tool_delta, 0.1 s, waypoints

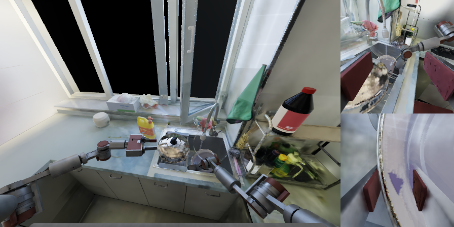R 187 998 520, -9 93 35, 99 6 10, 31. L -113 557 459, 98 17 14, 16 -17 -97, 62. Base. Camera 1034, -2 58 82, 100 3 0

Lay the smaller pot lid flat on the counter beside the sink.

R504501500500500501469 L501500499502501500501 B500500500
